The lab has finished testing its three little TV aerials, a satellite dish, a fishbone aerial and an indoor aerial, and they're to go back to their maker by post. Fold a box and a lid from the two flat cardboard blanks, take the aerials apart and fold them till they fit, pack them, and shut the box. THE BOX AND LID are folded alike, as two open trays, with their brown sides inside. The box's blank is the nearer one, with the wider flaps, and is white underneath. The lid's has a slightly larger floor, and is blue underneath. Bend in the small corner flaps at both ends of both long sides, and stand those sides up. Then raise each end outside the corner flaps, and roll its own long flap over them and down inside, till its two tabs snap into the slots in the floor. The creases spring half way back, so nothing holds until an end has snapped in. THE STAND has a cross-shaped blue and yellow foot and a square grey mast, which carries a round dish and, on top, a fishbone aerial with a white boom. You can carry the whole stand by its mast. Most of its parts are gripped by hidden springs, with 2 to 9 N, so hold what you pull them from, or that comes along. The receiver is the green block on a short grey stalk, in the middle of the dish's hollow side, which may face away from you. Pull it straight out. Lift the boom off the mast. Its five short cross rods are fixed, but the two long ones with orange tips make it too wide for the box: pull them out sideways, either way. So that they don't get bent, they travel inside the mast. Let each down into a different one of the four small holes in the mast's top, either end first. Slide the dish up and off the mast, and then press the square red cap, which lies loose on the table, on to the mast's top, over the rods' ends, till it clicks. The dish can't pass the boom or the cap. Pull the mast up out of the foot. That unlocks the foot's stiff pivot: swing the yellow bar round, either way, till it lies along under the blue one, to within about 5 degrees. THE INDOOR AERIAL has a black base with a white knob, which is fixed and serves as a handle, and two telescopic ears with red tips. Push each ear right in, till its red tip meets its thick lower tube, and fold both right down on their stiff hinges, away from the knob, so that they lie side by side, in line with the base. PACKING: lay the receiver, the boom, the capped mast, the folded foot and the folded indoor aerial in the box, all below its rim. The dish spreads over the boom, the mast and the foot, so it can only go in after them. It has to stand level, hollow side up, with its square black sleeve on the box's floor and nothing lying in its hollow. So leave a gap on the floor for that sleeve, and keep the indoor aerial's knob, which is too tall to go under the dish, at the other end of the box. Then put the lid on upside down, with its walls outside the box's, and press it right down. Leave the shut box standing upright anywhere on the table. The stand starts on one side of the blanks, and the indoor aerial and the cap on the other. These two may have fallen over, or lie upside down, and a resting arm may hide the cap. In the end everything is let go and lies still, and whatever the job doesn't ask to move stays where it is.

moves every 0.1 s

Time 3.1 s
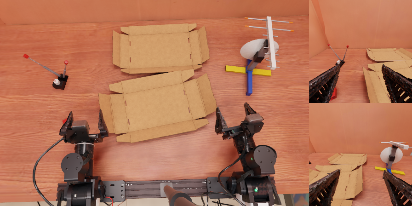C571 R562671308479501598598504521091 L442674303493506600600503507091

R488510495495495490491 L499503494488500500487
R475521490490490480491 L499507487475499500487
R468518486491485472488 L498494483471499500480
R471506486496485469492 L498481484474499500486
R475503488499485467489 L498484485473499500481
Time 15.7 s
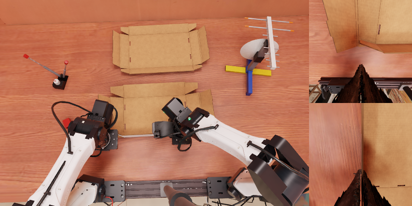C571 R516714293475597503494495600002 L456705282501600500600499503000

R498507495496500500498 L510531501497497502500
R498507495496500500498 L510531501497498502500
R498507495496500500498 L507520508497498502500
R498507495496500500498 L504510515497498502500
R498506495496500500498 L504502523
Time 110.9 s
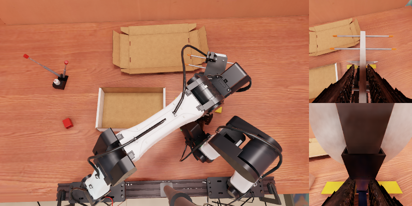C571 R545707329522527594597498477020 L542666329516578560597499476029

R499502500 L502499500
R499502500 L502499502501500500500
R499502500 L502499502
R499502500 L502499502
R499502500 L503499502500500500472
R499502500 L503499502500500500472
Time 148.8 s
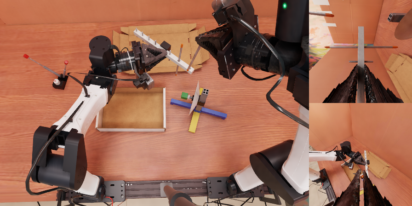C571 R522596319433549555564501577004 L508646341597502524499600498014

R501506509499502498496 L507494480501511499490
R502506509499502498496 L507494480501511499490
R502506509499502498496 L507494480501511499490
R502506510500502498496 L507494480501511499490
R502506511500503498496 L507494479501511499490
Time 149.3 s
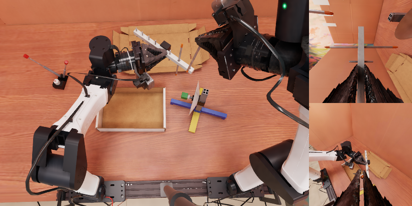C571 R522596319433550554563501577004 L508646342597502525499600498014

R502506510500503498496 L507494479501511499490
R503503508501503498496 L507495480501511500490
R504501506501503498496 L507495481501511500490
R504500506501503498496 L507494480501511499490
R503501507501503498496 L507493481502511499490
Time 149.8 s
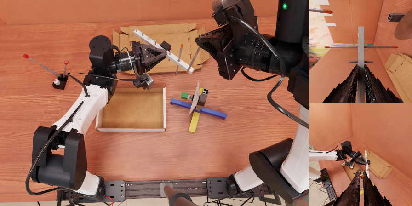C571 R522595318432549555563501577004 L508646342597502525499600498014

R502505511500503498496 L507494481502511499490
R502508512499503498496 L507494481501511499490
R502508512499503497496 L507494481501511499490
R503505510500503498496 L507495480501511499490
R503503509501503498496 L507495481501511499490
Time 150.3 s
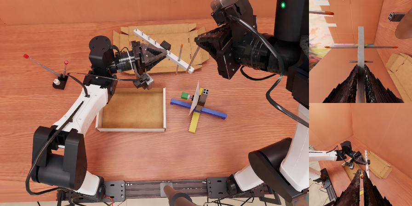C571 R522596319432550554563501577004 L508645342597501525499600499014

R503505510500503498496 L507495481500511500490
R503505509500503498496 L507496480500511500490
R503505509500503498496 L507494481501511499490
R503503509501503498496 L507493481502511499490
R504502508501503498496 L507493481502511499490
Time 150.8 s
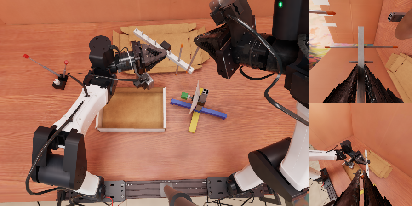C571 R522597319433551554563502577004 L508646342597502525499600498014

R504501508502503498496 L507494481501511499490
R503501508502503498496 L507494480501511499490
R503503509501503498496 L507494481501511499490
R518502509502503498496 L507495480501511499490
R533501508503504497496 L507495481501511499490
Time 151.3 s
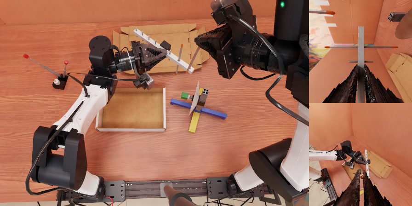C571 R524597320433550554564502577004 L508645342597501525499600499014

R541499507504504497496 L507495481500511500490
R540509503502501495496 L507496480500511500490
R537517502502498494496 L507495481501511499490
R524516502501497494496 L507493481502511499490
R512523504503497495496 L507494481501511499490
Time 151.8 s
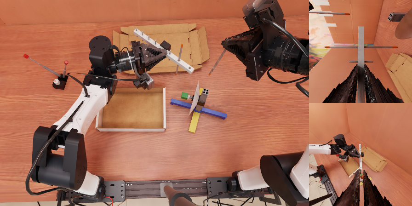C571 R537601320435553555565501576004 L508646342597501525499600499014

R505534505503498497496 L507495481501511500490
R507533503501501497496 L507495480501511500490
R508534500500502497496 L507494481501511499490
R508533505501502497496 L507493481502511499490
R508536506500502497496 L507494481501511499490
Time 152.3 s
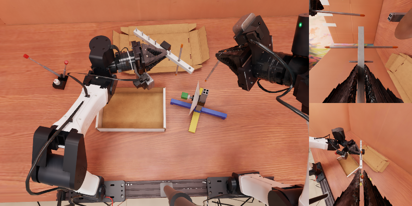C571 R536613319434553554563500578004 L508646342597502525499600499014

R507526506500502497496 L507494481501511499490
R507522505500502497496 L507494481501511499490
R507519506501503498496 L507494481501511499490
R507520505501503498496 L507494480501511499490
R507519505501503498496 L507494480501511499490
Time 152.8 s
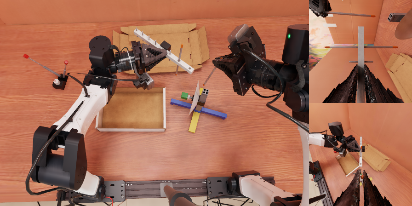C571 R537620319434553554563500578004 L508645341597501524499600499014

R507518505501502497496 L506495482500510500490
R507517506500502497496 L505495483500510500490
R507516506500503497496 L505495483501509499490
R507516506501503498496 L505493483502509499490
R507514505501503498496 L506494483502509499490
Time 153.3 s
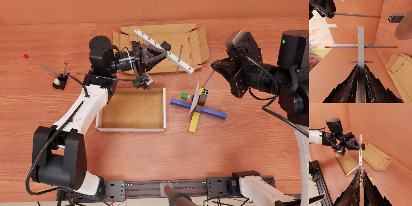C571 R537624319434553554563500578004 L508645341597501523499600499014

R507511505501503497496 L505496483500509500490
R507509506501502497496 L505496483500509500490
R507508507501503498496 L505495483501509500490
R507508506501503498496 L506494483502509499490
R507508506501503498496 L506494483501509499490
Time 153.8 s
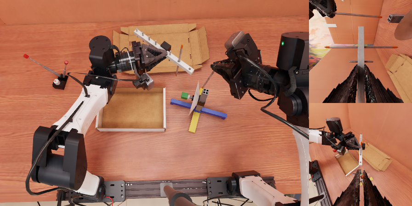C571 R537624319434553554563500578004 L508646341597501523499600499014

R507507506501503497496 L505495483501509499490
R507507506501503497496 L505496483500509500490
R507507506500503497496 L505496483500509500490
R508507506500503497496 L505495483501509500490
R508507506501503497496 L505494483502509499490
